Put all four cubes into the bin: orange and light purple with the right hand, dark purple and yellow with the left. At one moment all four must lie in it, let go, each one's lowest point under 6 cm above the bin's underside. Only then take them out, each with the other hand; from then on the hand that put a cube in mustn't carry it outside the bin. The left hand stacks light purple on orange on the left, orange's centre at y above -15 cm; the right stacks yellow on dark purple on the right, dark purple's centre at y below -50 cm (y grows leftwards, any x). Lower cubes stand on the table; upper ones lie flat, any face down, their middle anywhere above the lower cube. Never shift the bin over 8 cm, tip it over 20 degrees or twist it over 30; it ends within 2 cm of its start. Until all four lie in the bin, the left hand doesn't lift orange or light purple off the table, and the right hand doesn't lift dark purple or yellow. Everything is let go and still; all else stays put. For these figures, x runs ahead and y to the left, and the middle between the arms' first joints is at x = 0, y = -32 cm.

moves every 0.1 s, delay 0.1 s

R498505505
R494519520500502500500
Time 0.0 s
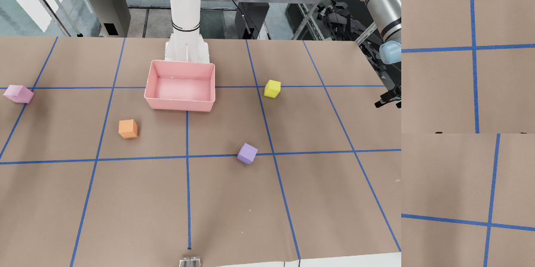C566 R307624297499600496401498484088 L694628340501600501400501498087

R487538542501503500500
R481556570501506500500
R474569598501507500500
R478556584501506500500
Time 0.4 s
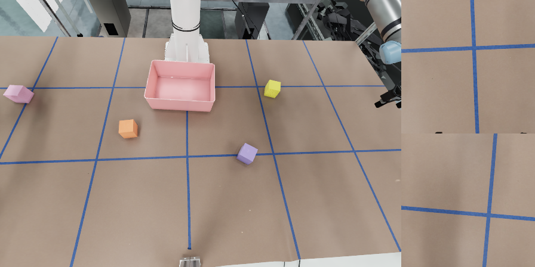C566 R303634308499600497401498487088 L694628340501600501400501498087

R475556602501507500500
R473550617502508500500
R478538596501507500500
R476532609501508499500
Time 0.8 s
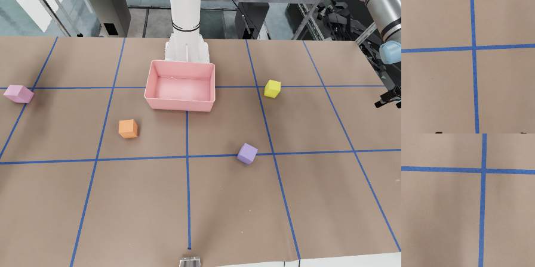C566 R298646330499600498400499492088 L694628340501600501400501498087

R476522614501508499500
R477514617502508499500
R479507609502507499500
R484501586501506499500
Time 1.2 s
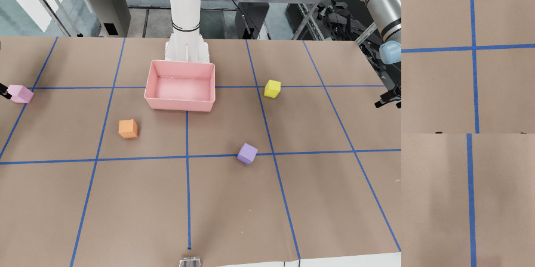C566 R292653356499600499400499499088 L694628340501600501400501498087

R490498558501504499500
R494498534
R497498517
R499499508
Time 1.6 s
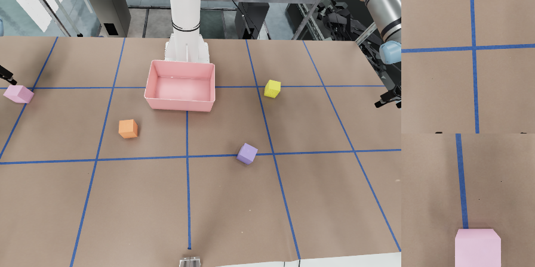C566 R289653373500600500400500503088 L694628340501600501400501498087

R500499503
hold
hold
hold
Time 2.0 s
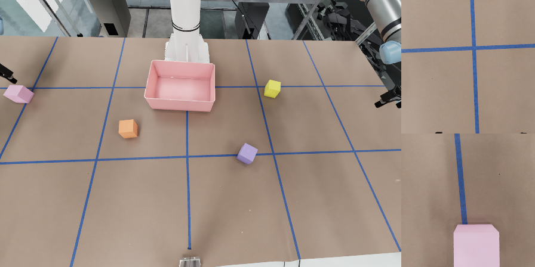C566 R289653374500600500400500503088 L694628340501600501400501498087

hold
R500505498
R500510497
R500514496
R500515495
R500515495
R500515495
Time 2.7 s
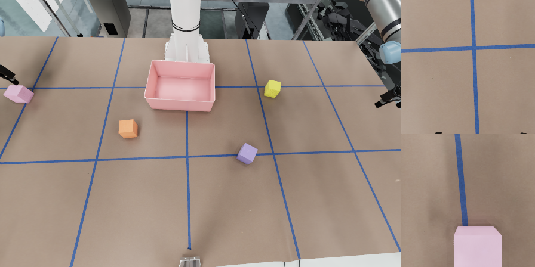C566 R289656374500600500400500503088 L694628340501600501400501498087

R500514496
R500513496
R500512496
R500511496
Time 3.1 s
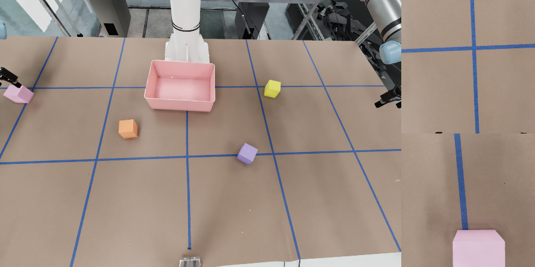C566 R289659373500600500400500503088 L694628340501600501400501498087

R500509497
R500508497500499500500
R500508497
R500507497
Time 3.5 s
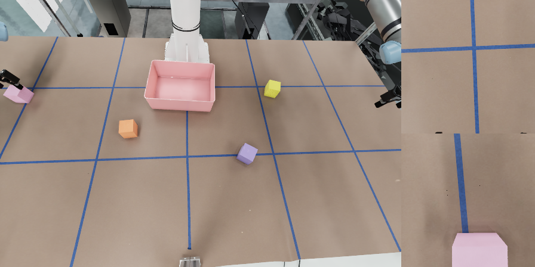C566 R289661372500600500400500503088 L694628340501600501400501498087

R500507498
R500506498
R500506498
R500505498
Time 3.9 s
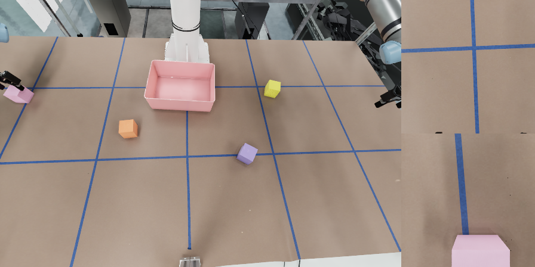C566 R289663372500600500400500502088 L694628340501600501400501498087

R500505498
R500505498
R500505498
R499505498
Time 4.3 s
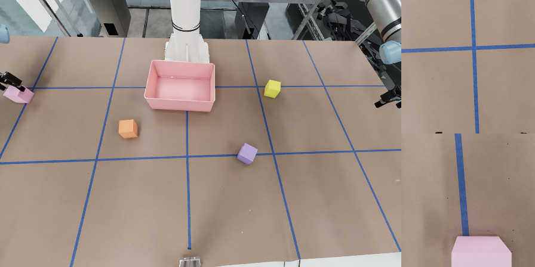C566 R289664372500600500400500502088 L694628340501600501400501498087

R499505498
R499505498
R500505498
R500505498
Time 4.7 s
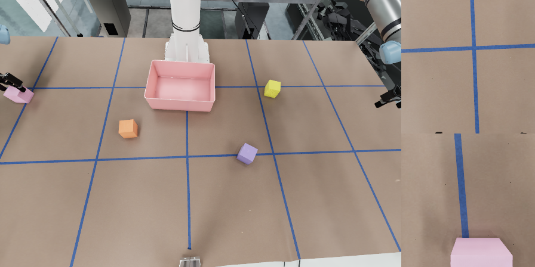C566 R289665371500600500400500502088 L694628340501600501400501498087

R500504498
R500503498
R500502498
hold
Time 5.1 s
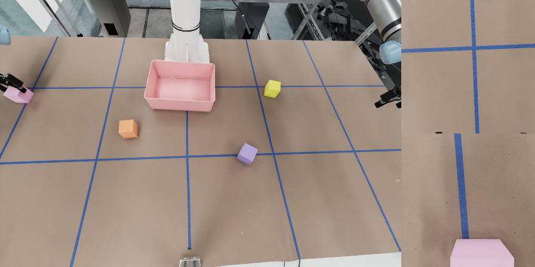C566 R289665371500600500400500502088 L694628340501600501400501498087

hold
hold
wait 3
R500499501500500501460
R500499501500500501460
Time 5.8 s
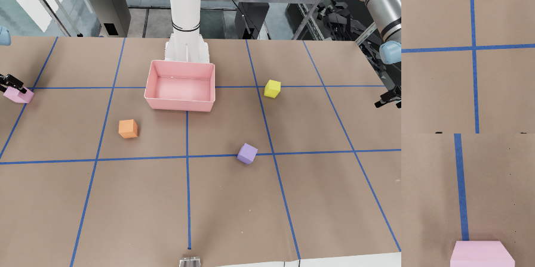C566 R289666371500600500400500502088 L694628340501600501400501498087

R500499501500500500460
hold
R499499501500500500460
R500499500500500500460
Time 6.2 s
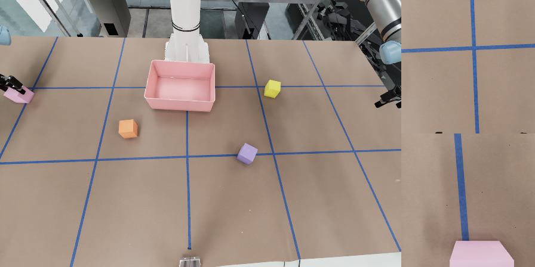C566 R289666371500600500400500502061 L694628340501600501400501498087

R502489500500500500460
R504480500500500500460
R519464500500500500460
R533452500
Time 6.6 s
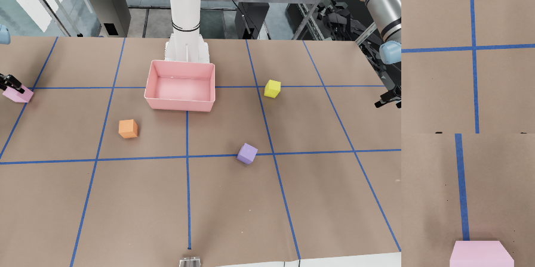C566 R290662371500600500400500502060 L694628340501600501400501498087

R547445500
R557442500
R564442501
R568443501
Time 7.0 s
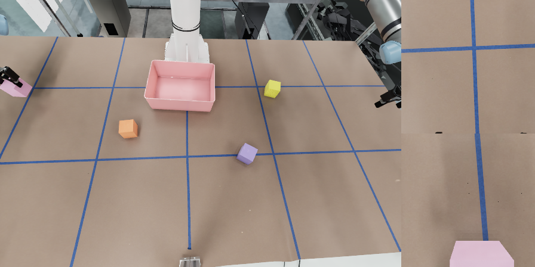C566 R300651371500600500400500502060 L694628340501600501400501498087

R571445501
R573446501
R574447501
R574448501
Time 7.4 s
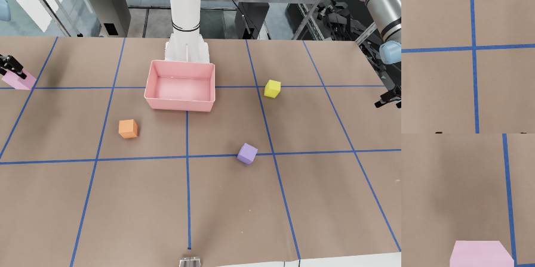C566 R316638371500600500400500502060 L694628340501600501400501498087

R574448501
R575449501
R576449501499501500490
R576449500
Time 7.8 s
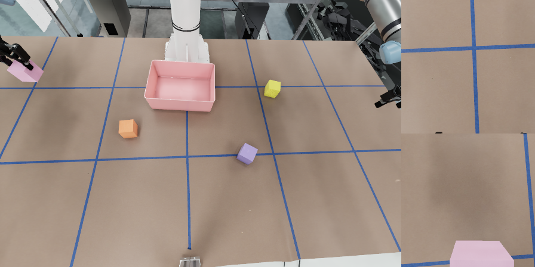C566 R334625371500600500400500503060 L694628340501600501400501498087

R571453501
R565457501
R547469501
R531480500
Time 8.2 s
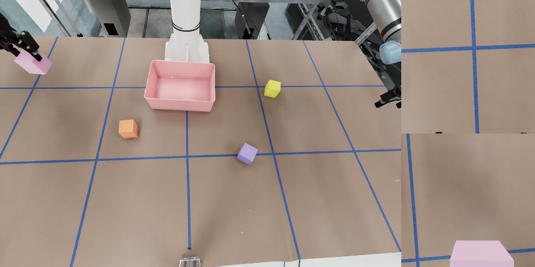C566 R353612371500600499400500503060 L694628340501600501400501498087

R518489500
R509495499
R505498499
R503499499
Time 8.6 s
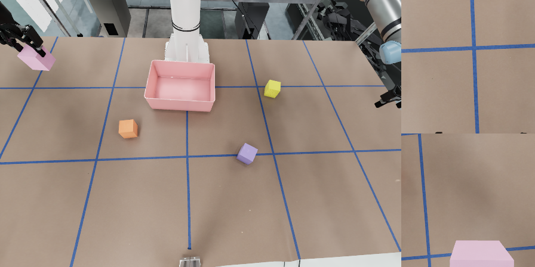C566 R357610372500600499400500503060 L694628340501600501400501498087

hold
hold
hold
hold
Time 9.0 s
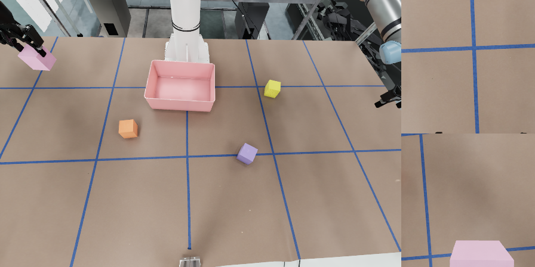C566 R358610371500600499400500503060 L694628340501600501400501498087

hold
R501502499
R508507494
R520515486501500501490
R535523478
R552532471501500502490
R571538466
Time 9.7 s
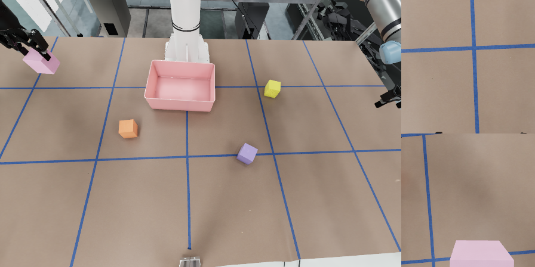C566 R362612368499600500400499503060 L694628340501600501400501498087

R591543465500500502490
R611544468
R591534478
R605532484
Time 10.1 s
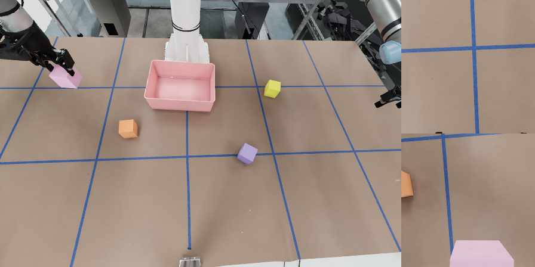C566 R385623359498600500400498503060 L694628340501600501400501498087

R618529493
R637526501
R611519504
R619513513
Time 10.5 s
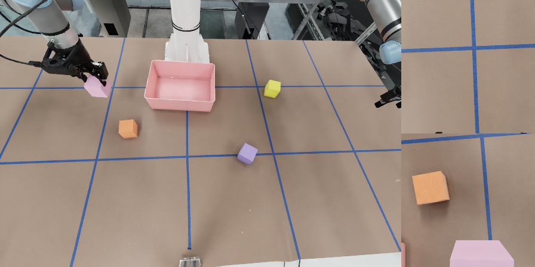C566 R409629357498600500400498503060 L694628340501600501400501498087

R623507521500501499490
R629501529
R602499525
R597494529
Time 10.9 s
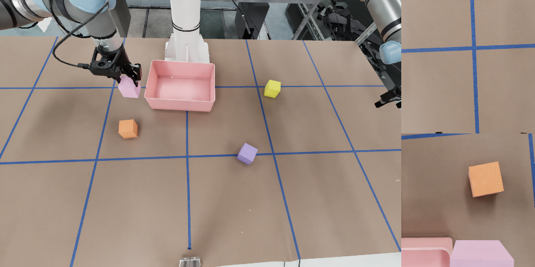C566 R439632361498600500400498503060 L694628340501600501400501498087

R587491530500501499490
R578490529
R562490525
R541493517
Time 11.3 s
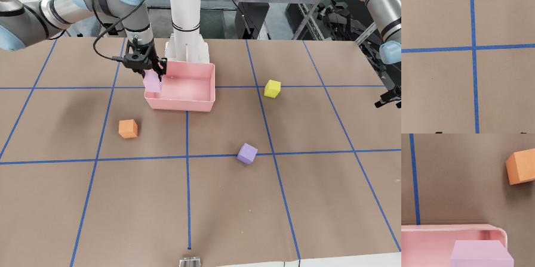C566 R460630368499600500400499504060 L694628340501600501400501498087

R524496511
R512498506
R506500503
R502500501
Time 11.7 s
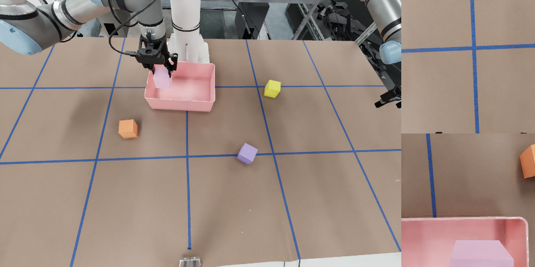C566 R468628371500600499400500504060 L694628340501600501400501498087

hold
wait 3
R502510500
R507536500
R511568501500499499490
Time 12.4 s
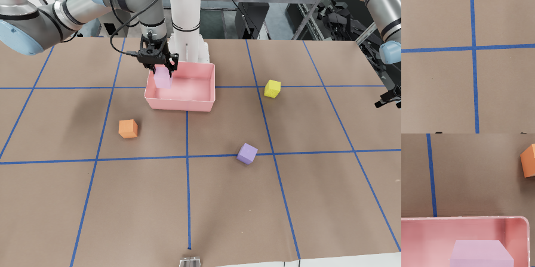C566 R469629372499600500400499504060 L694628340501600501400501498087

R511598504
R507611507500498499490
R502600508
R499573506
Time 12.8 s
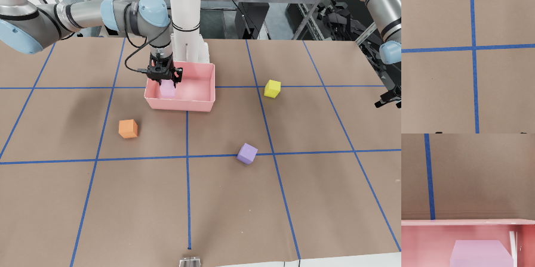C566 R472649372500600500400500504060 L694628340501600501400501498087

R498545504
R498524502
R499512501
R499506501
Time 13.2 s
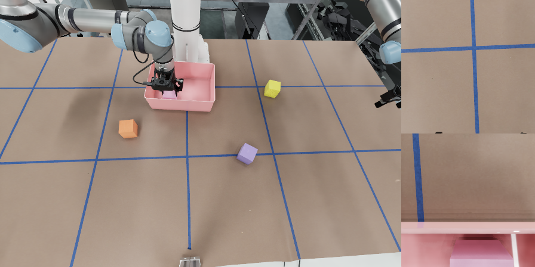C566 R471662373500600500400500503060 L694628340501600501400501498087

R499503501
hold
hold
hold
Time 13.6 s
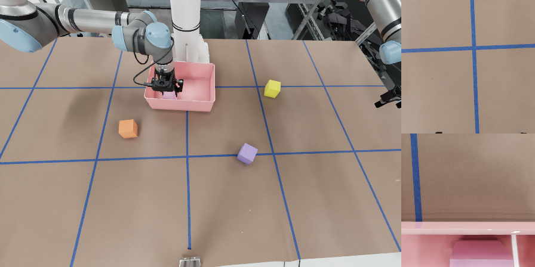C566 R471664374500600500400500503060 L694628340501600501400501498087

hold
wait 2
R501499499500500500528
R501498499500500500528
R500489499500500500528
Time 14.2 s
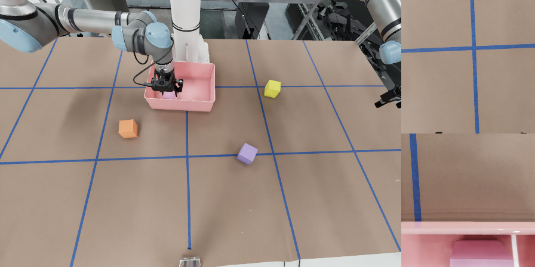C566 R471664374500600500400500503060 L694628340501600501400501498087

R501479499500499500528
R495462494500498500527
R489448488500497500510
R479441479500496500500
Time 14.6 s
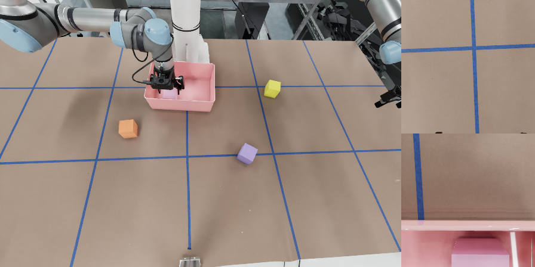C566 R471659373500600500400500502088 L694628340501600501400501498087

R471438471500495500500
R463441464500495500500
R457445460500494500500
R457451460500495500500
